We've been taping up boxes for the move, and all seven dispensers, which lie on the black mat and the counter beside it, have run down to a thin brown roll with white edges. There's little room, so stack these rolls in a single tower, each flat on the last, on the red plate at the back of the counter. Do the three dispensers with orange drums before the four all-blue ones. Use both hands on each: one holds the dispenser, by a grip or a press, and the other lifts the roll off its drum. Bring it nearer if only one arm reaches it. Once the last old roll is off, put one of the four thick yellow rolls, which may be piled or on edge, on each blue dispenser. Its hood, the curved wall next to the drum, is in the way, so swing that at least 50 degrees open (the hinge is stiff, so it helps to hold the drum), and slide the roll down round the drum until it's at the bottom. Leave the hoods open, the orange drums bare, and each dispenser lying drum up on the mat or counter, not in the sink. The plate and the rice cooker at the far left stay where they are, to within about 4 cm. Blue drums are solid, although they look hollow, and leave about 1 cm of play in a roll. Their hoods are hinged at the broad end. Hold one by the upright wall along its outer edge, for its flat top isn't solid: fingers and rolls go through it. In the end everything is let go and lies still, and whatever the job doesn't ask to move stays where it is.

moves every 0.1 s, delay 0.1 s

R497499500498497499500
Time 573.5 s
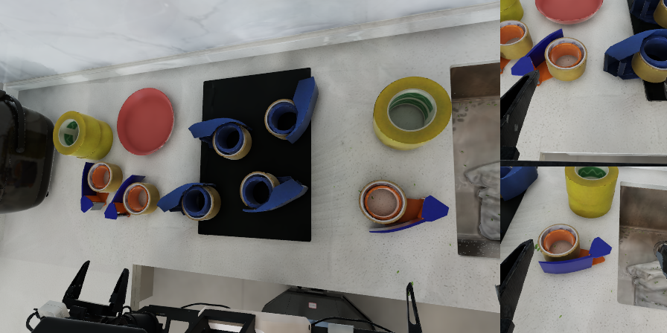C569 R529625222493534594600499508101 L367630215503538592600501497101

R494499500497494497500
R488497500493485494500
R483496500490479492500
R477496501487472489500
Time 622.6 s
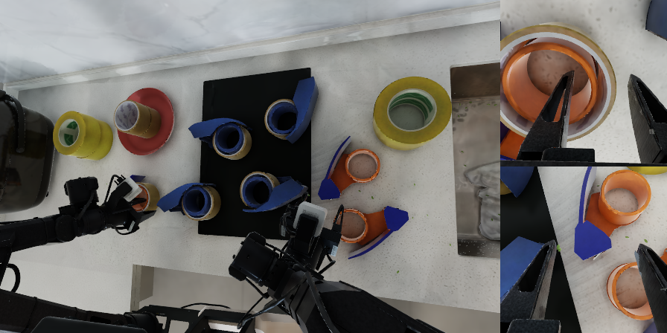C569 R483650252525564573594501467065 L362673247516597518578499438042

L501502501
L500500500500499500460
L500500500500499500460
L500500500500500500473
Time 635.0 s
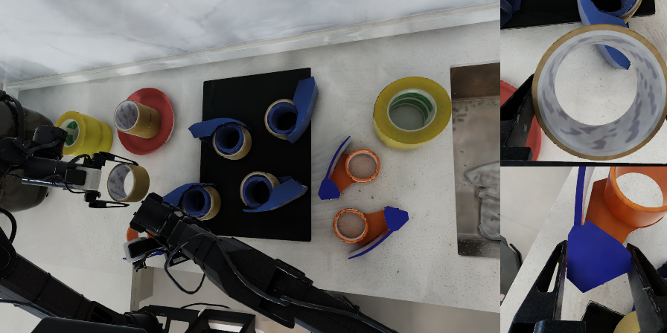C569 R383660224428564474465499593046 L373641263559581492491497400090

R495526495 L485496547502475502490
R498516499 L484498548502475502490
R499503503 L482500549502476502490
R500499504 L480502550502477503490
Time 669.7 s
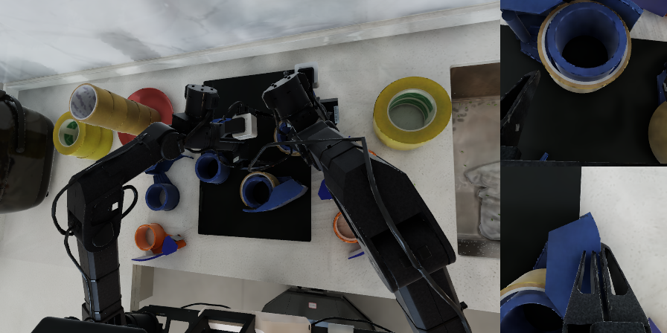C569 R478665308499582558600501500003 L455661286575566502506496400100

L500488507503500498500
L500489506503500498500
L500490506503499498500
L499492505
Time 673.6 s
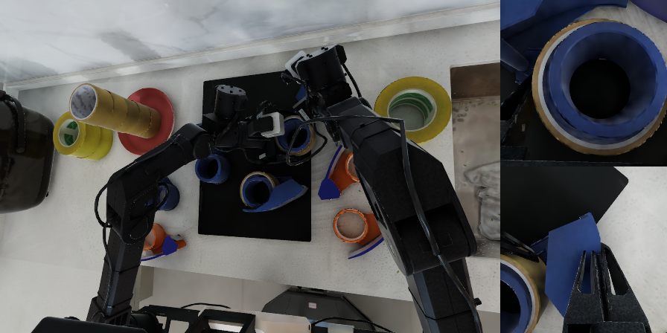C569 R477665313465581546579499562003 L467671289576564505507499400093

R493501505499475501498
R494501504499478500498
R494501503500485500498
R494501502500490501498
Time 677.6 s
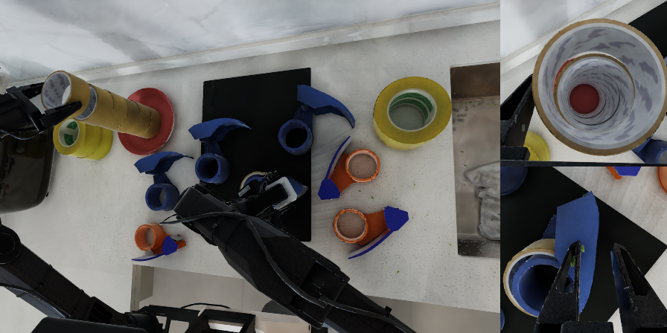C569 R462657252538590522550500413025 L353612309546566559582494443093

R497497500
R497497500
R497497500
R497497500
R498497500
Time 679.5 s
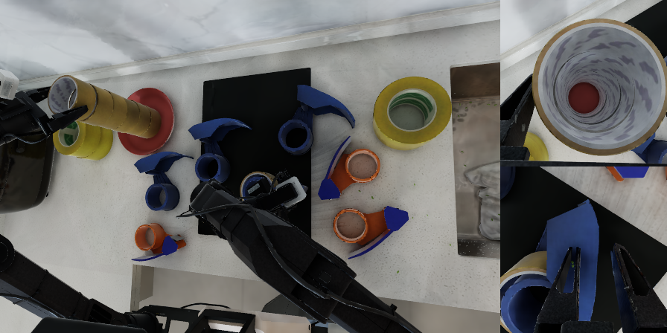C569 R464664253537591521547501412025 L354616308546566559582495443093

R504503501 L500504500
R502501501500500500475 L499504499
R502501501500500500474 L499504499
R502501501500500500488 L499503499
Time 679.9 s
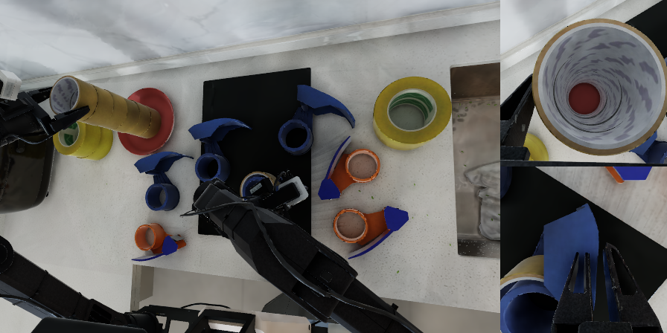C569 R465665253537591521547501412007 L354616308546566560582495442093

R502501501 L499503499
R502501501 L499503500
R501501501 L499503500
hold
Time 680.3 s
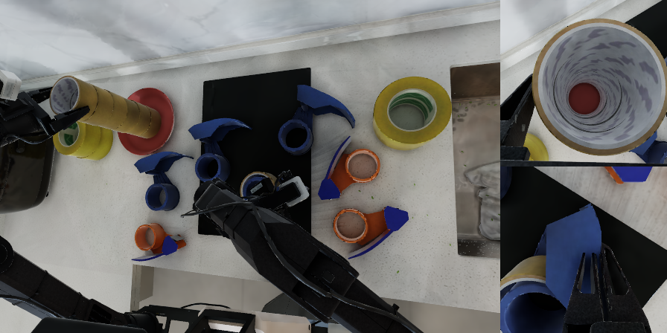C569 R465665253537591521547501412003 L354616308546566560582495442093

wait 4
R500493500 L500501500500500500514
R500485500 L499501500500500500509
R499476502500493500498 L497496496500500500507
R496468505501487501498 L495488493
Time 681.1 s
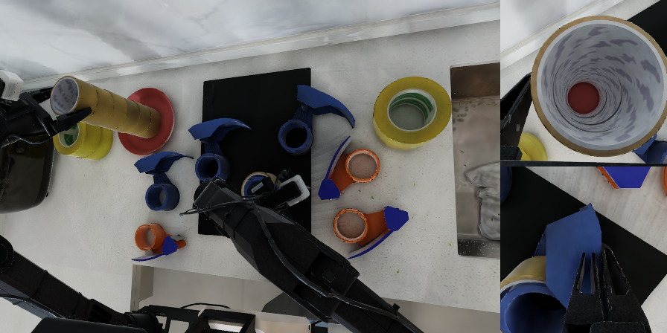C569 R466663253538590520548499412003 L354617308546566559582494443099

R493469510502477502498 L488475487
R489473515502469502498 L484464483
R488481516502467502498 L486461479503501501500
R485485516502468503498 L492465477503504501500
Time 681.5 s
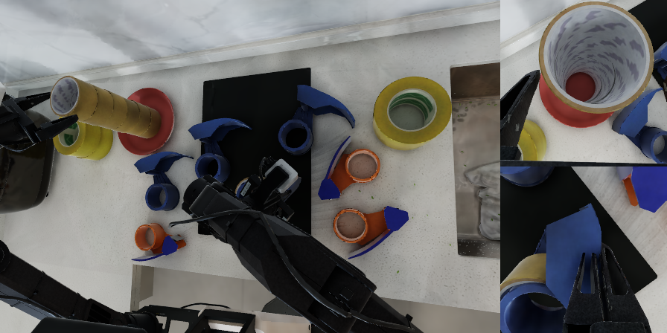C569 R463655258529590531577498436003 L350611302547567558581492442100

R483492516502469503498 L509475467503509500500
R482498517502469503498 L524483458504513500500
R485510516501472502498 L538496453502515499500
R487518514501475502498 L543504455502515498500
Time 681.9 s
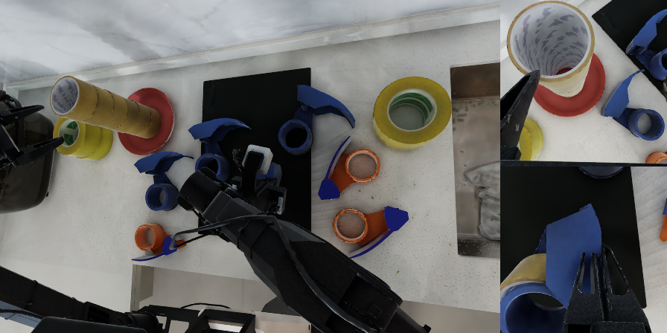C569 R456655264510591541598499480003 L355604288555565553572495431100

R492521508500485501498 L548516461502517498500
R497521502500494501498 L548524465501518499500
R498518499500497500498 L548530469501518499500
R499516498 L547533472501517499500
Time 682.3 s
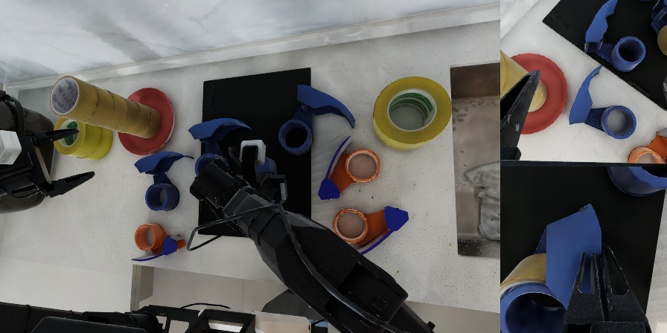C569 R453661267500590543600501499003 L371609276565563542557496418100

R499509498 L547535473501517499500
R499504498 L547536474502517500500
R499501498 L547537473502516500500
R499500498 L548536472501515500500
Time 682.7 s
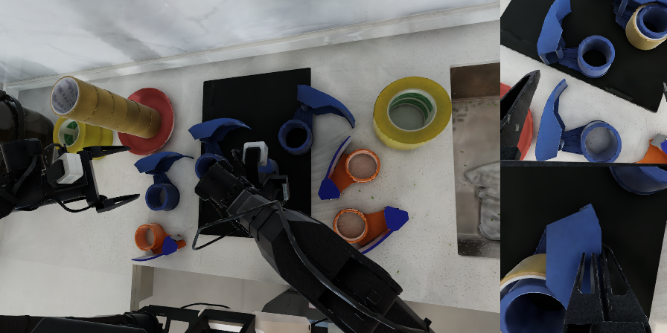C569 R453665267500590543600500499003 L391626266573563525535497406100

R499500498 L548536470501513500500
L549536470501513500500
L549539469500512501500
L549539471500511500500
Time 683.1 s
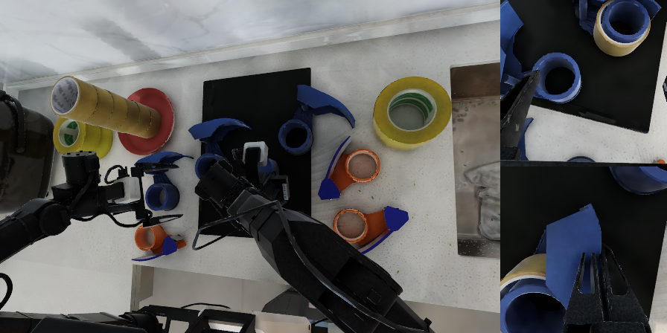C569 R453665267500590543600500499003 L409641256575564514519499402100

L545536477500510500500
L539535483500508500500
L528525492501505499500
L518516496500503499500
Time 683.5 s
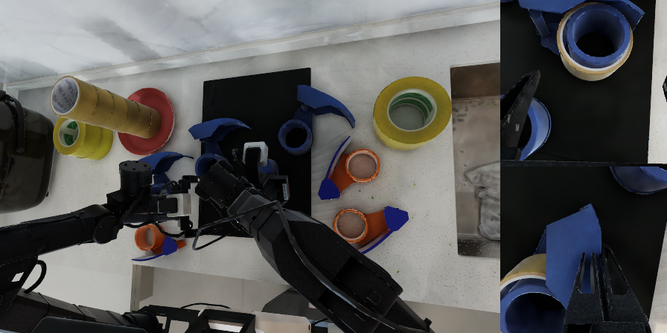C569 R453665267500590543600500499003 L424654249576565506508499400100

L509505500
L504499501
L502497502
L502497503
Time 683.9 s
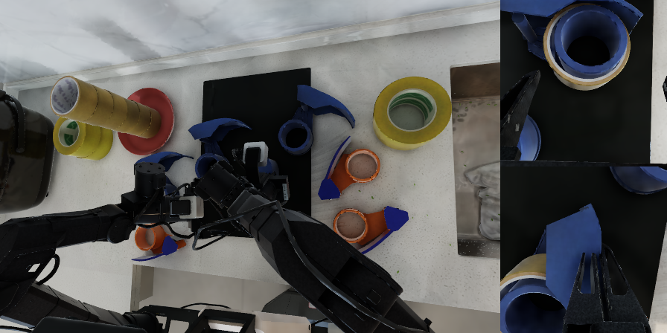C569 R453665267500590543600500499003 L429659248576565503506498400100

L502497502
L502497502
L501498502
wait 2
L507503503501498500500
L513508505501495500500
L515513501
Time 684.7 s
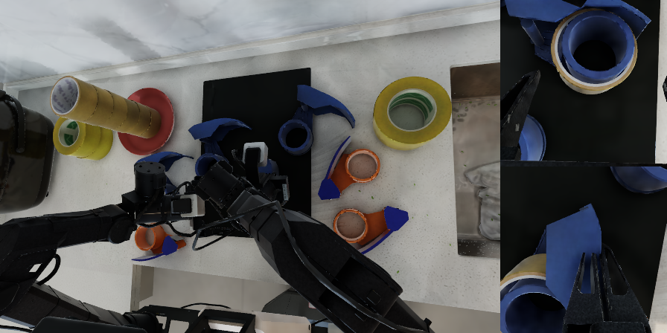C569 R453665267500590543600500499003 L430659249576565505508499400100

L513517496
L512518497
L512517498
L513517499
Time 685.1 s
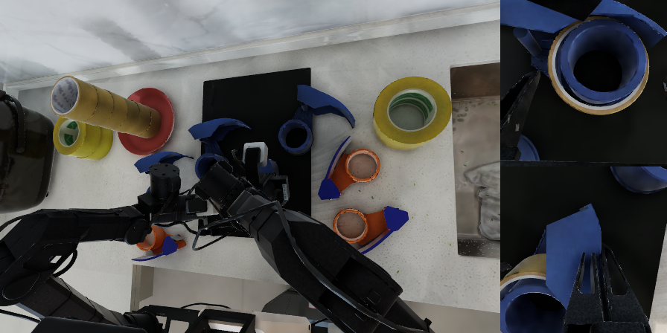C569 R453665267500590543600500499003 L436664250576564508510500401100

L513517501
L512514502
L510512502
L506507501
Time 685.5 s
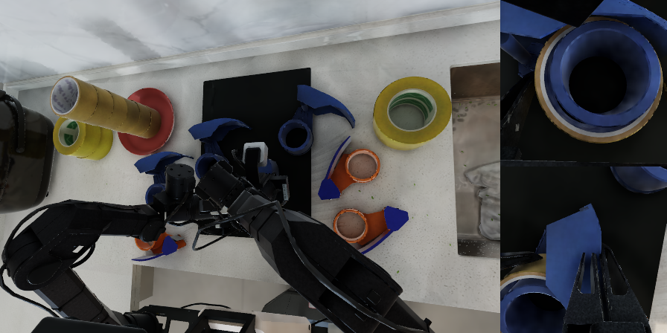C569 R453665267500590543600500499003 L440670250576565507510499401100

L503503501
L501500501500500500460
L501500501500500500460
L500500500500500500460
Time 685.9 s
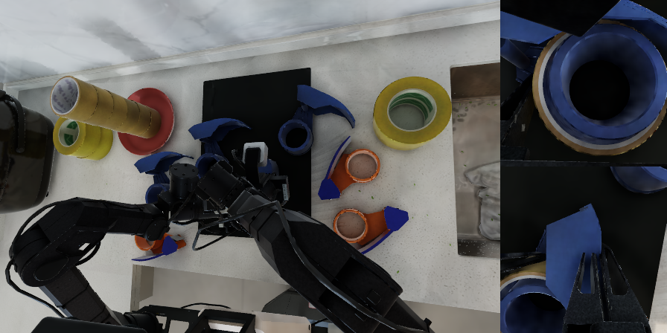C569 R453665267500590543600500499003 L441671251576565507510499401093

L500500500500500500460
L500500500500500500460
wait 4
R500500502500496501498
R500500503500493501498
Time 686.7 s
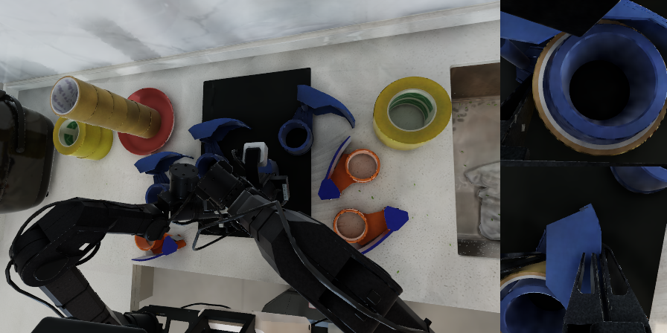C569 R453665267499590543600500501003 L441671251576565507510499400093

R502501504499486500498
R502500506500480500498
R503500508500475500498
R503500509499472500498
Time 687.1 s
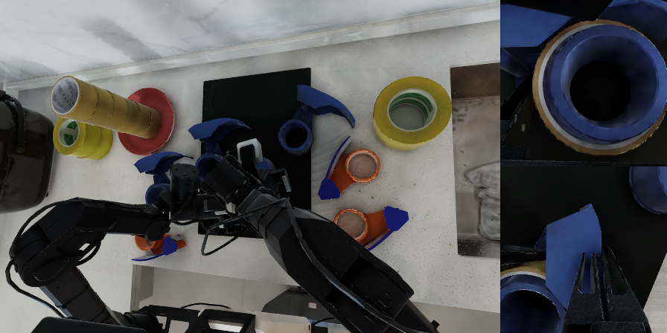C569 R451665269489590542597500526003 L441671250576565506510499400093

R503500509499470500498
R502500509499469500498
R501501509499470500498
R499501508499471499498
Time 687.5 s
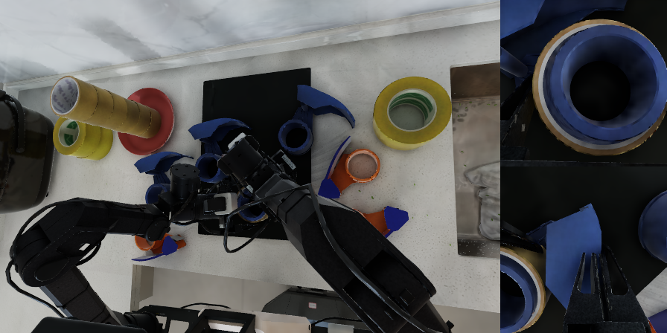C569 R451665273472590533575500566003 L442671250576564506509499400093

R498502506499474499498
R496502505498478500498
R497502503498484500498
R498502501498490500498
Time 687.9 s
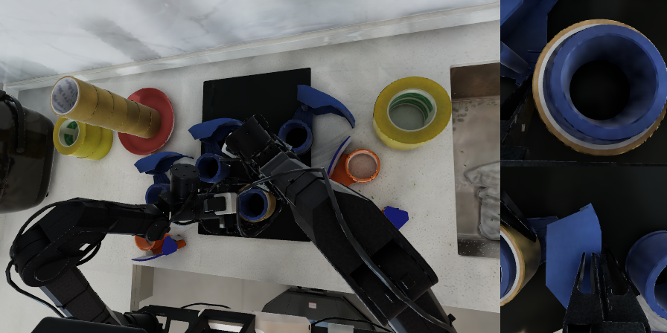C569 R449665275463590522547499588003 L442671250576564507509499400093

R500502500499495500498 L499494500
L499487500
R501501499 L501471500
L503459500
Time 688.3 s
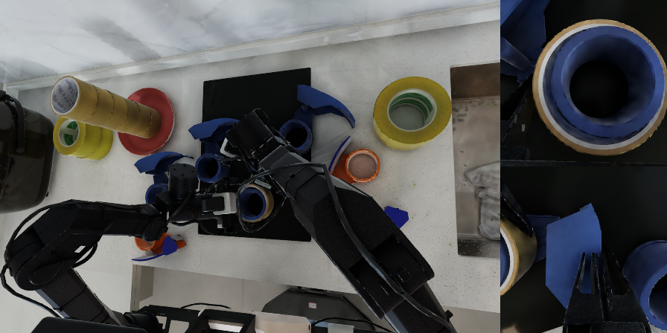C569 R449665276461590519542499591003 L440669250575566507510498401093

L499460502501500498490
L493468502501499498490
R501501499499500500524 L474473505500497498490
R500501500500500500524 L456473508500495498490
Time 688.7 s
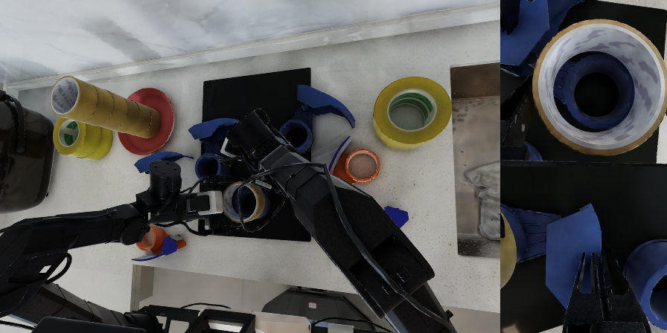C569 R449665275461591518541500591006 L438657251575565509512499401093

R502494500500500500516 L443473510499495498490
R505488498 L439472510499495499490
R513474497 L437470513499494499490
R519460497 L440466516500494498490
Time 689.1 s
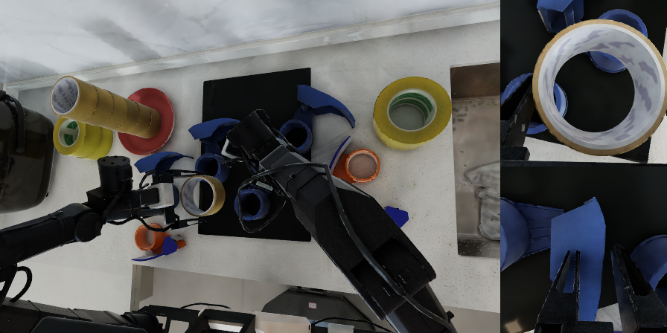C569 R450664274462591516541501591025 L415647255575565513518498402093

R537455503502502502500 L443463519500492498490
R552454509503503503500 L445460520500491498490
R565460515503505502500 L453454524500489499490
R568463516504506502500 L459451527500487499490
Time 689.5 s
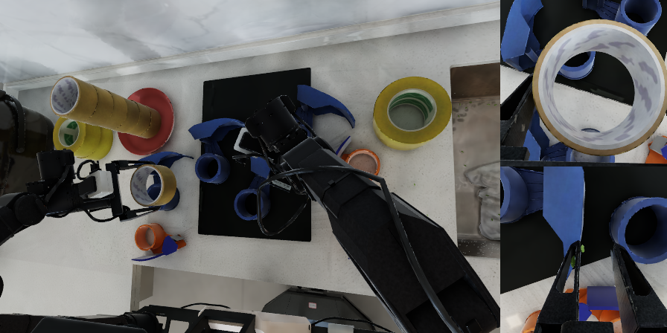C569 R464651274461591516540502591025 L392633261574564520529498404093

R570467517503506502510 L469447530501485498490
R570469516502506502510 L474448532501483499490
R570473518503506501515 L480452535501482499490
R570475520503506501510 L482455537501480499490
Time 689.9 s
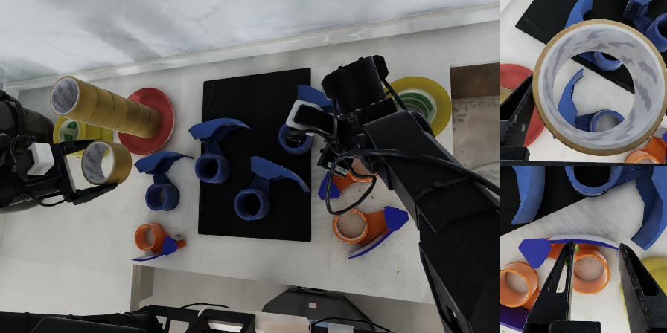C569 R490640281459589518544502590037 L379614273567564536550497413093

R571483521502506500508 L482461538501480500490
R572491523502506500500 L480465539500479500490
R570506525501506500500 L477472541500479499490
R569518527499506500500 L475476542500479499490
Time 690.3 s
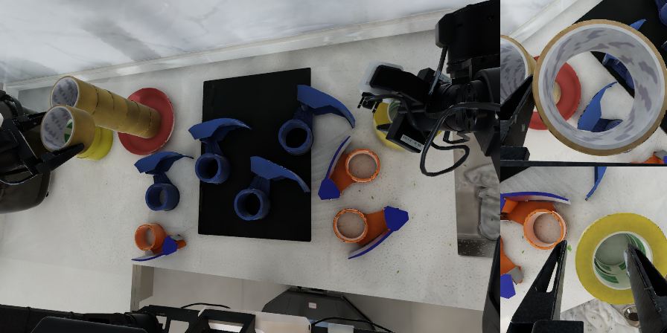C569 R515633289457587524547499588047 L369599288552565555575496434093

R556530526498505500500 L474485542500478499490
R544539524498505500500 L473490542500478500490
R522536515497503500500 L478502535500481499490
R508529509 L484513529500484499490
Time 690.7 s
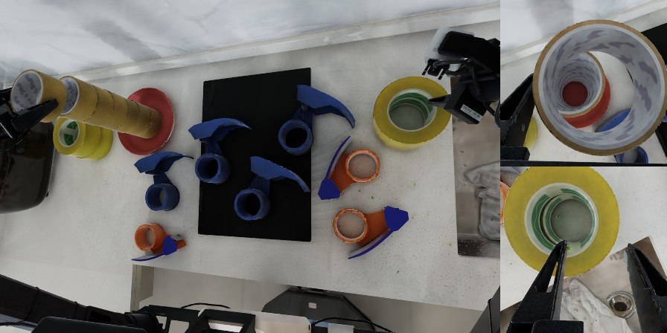C569 R533640299459587527551498586047 L358594302533566567591495460093

R502515505 L494517515499492499490
R500506503 L503514505499499498490
R499501502 L506509500
R500500501 L506502499
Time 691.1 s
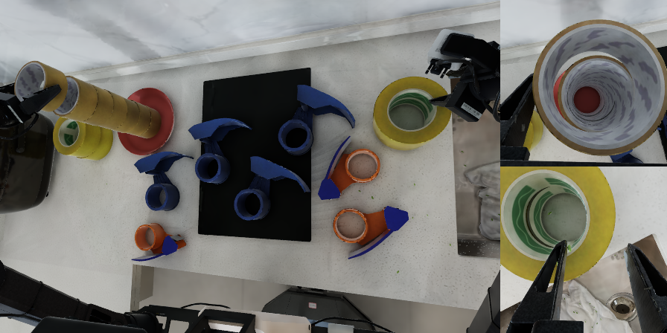C569 R535647301459588525552500585047 L351600310521567571597495475093

R500500501 L506498499
L506498499
L506499499
L506499499
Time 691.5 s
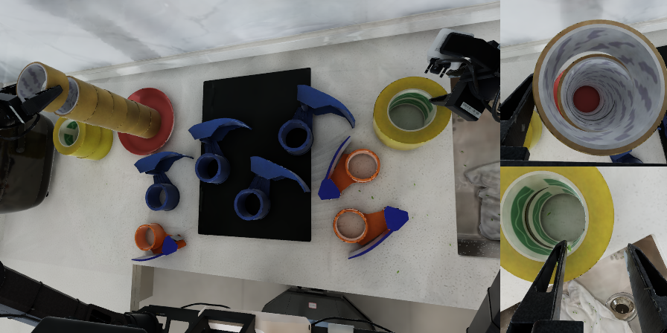C569 R535647301459588525553500585047 L352600309522567571597495475093

L505499499
L504500499
L502500500
hold
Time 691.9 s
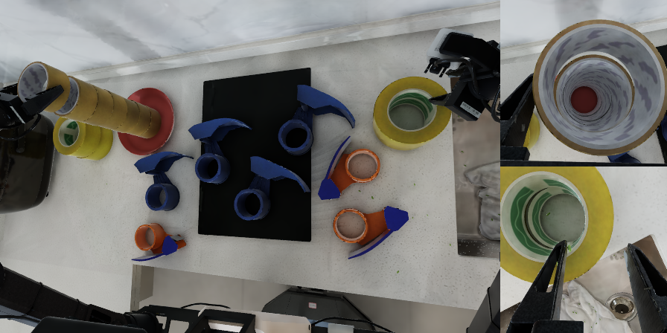C569 R535647301459588525553500585047 L353600309523566571597494475093

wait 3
R496507503 L500503499
R493513506 L499507498
R488522508 L499512497
R487529508 L498514496
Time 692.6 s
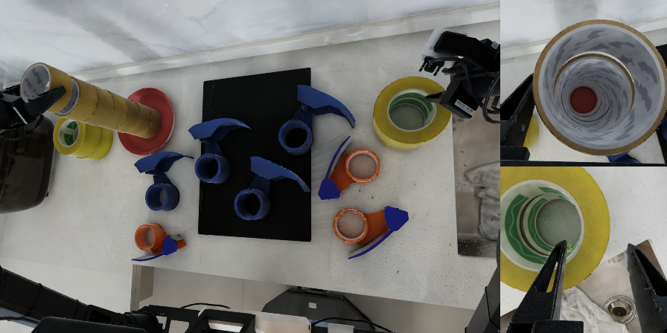C569 R534648303460588527553498585047 L353601309523566571596494474093

R489526505 L499512497
R493520501 L499510498
R498510500 L499505499
R499505499 L499503499
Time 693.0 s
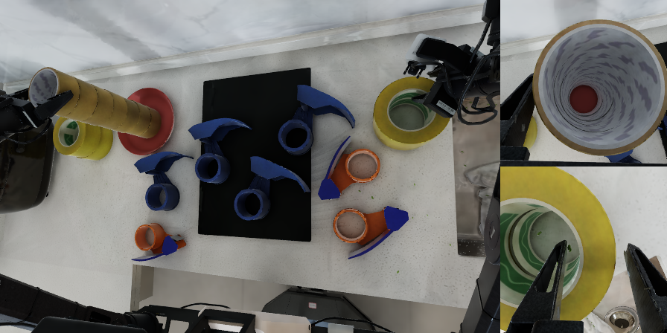C569 R529656306459588526553499585047 L353605309523566572596494474093

R500502499500500501460 L499503499
R500502499500500501460 L499503499
R500501499499500500467 L499503499
R501501499499500500472 L499503499
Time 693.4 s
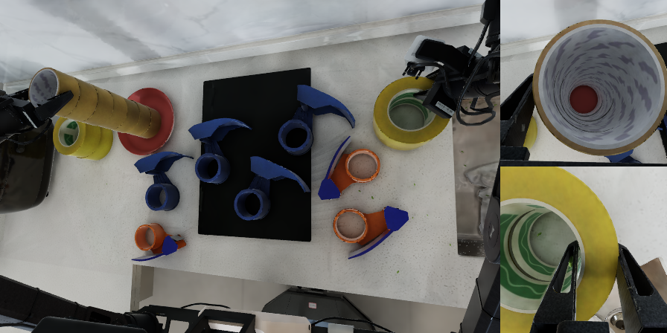C569 R529657305459588526553499585029 L353605308523566572596494474093

R500501500500500500472 L499503500
R500501500500500500472
hold
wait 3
R500494500 L499501500500500500514
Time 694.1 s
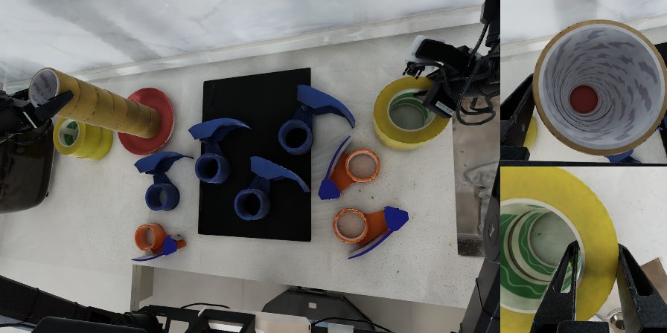C569 R529657306459588526553499585029 L353605308523566572596494474093

R500487500 L499501500500500500509
R491471499500501500490 L498496495500500500507
R482457500501502501490 L497487492
R460447503505502502490 L494474483
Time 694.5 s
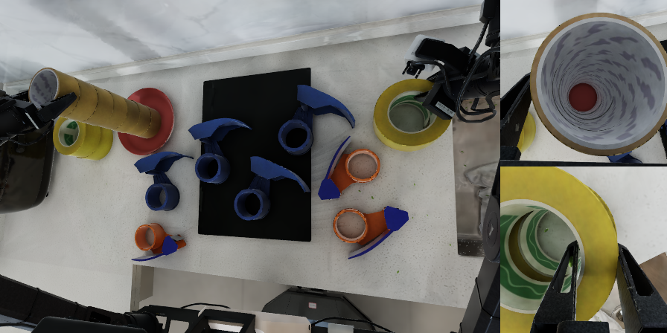C569 R529656304460589523554503584029 L353606308524566571596493474100

R445445503507503501490 L491464477
R433452499506503502490 L484464473502498502500
R430459497505503502490 L479471472501497503500
R429471496505504501490 L466496470498495503493
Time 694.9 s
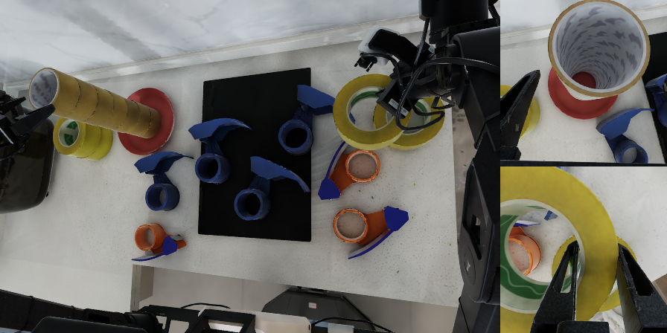C569 R512643303461589526560503580028 L350598300523567570596493475100

R428481495504504501490 L455515469496494503493
R429496493503503501490 L452538476493492503463
R432508494502503501490 L455548486493491503466
R450522495 L463556495493492503468
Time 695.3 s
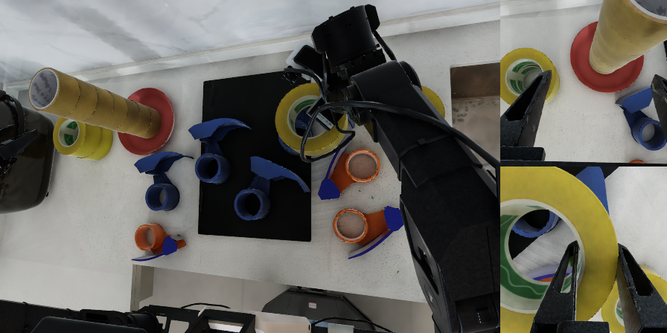C569 R484639300466588532568500573028 L334605288515573567598496483072

R468532496501500502490 L466561500493492503484
R488527499 L471563504494494502492
R496518501 L473563506495494501500
R496502503 L479558510496495501500
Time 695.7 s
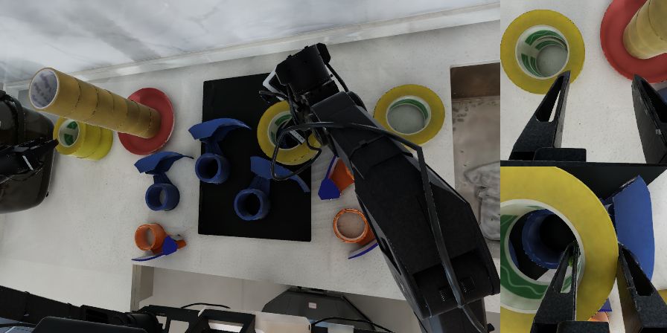C569 R474652297466589531569501572028 L321629288506579561600498492048

R497494504 L486552514497497501500
R498490505503500502490 L495534515
R498490505503500502490 L500520512500500500500
R498490505503500502490 L500505508
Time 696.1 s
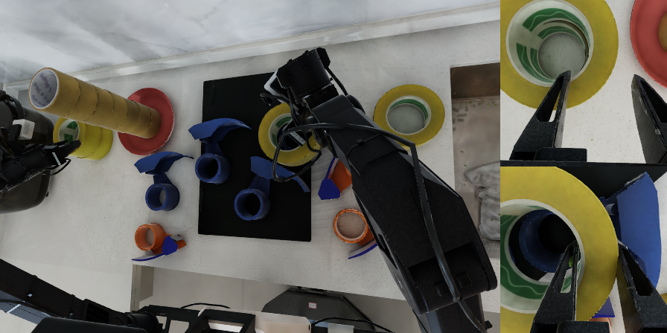C569 R473654297466589531569501572028 L315648291503582557600498497048

R498491503 L500498505
R499492503 L500495504
R499495502 L500495504
R499497501 L500495504
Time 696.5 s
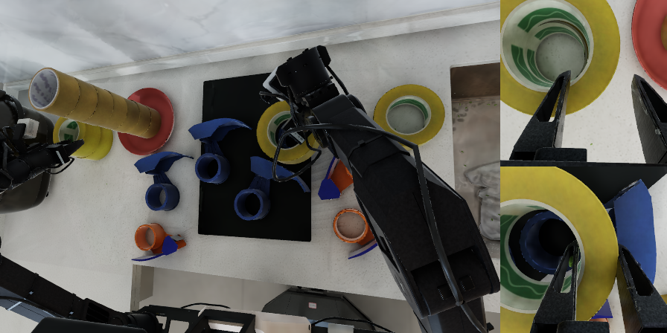C569 R473652298465588533569500572028 L315649292503582557600498497048

L500495504
L500496503
L500498502
hold
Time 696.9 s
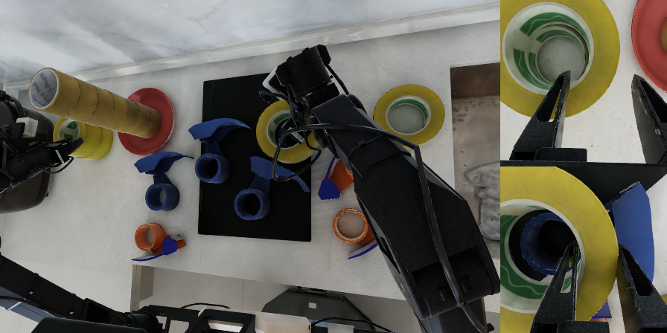C569 R473651298465588533569500572028 L315649293503581558600498497048

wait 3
R501503499
R502506499
R502508499499500501490
R503509499
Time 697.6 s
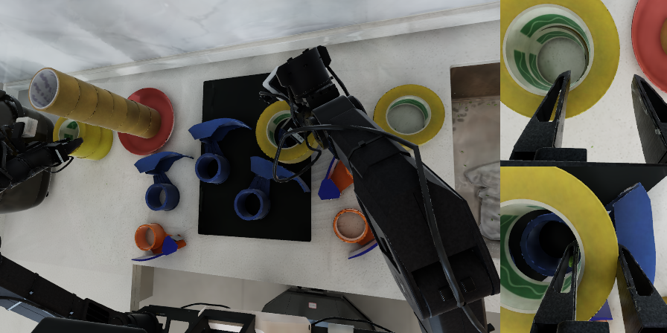C569 R472652298464587533569501573028 L315648293503581558600499497048

R503511500
R504513500
R503515499
R503515499
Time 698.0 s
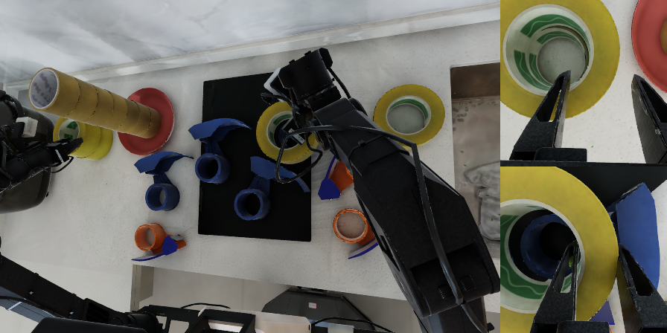C569 R472654298463587534569501573028 L315648293503581558600499497048

R503515499
R503514499
R503514499
R503514499
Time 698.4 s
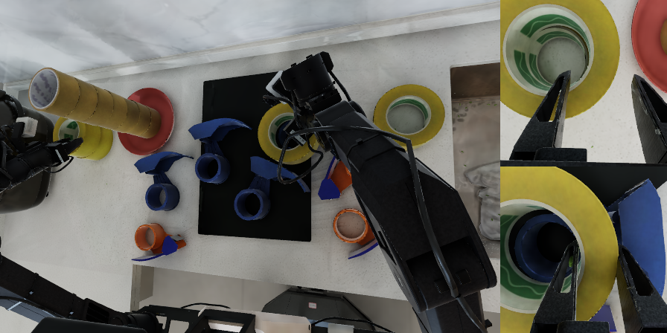C569 R472656298463587534569501573028 L315648293503581558600499497048

R503516499
R504518498
R505519498
R505522497498501498490
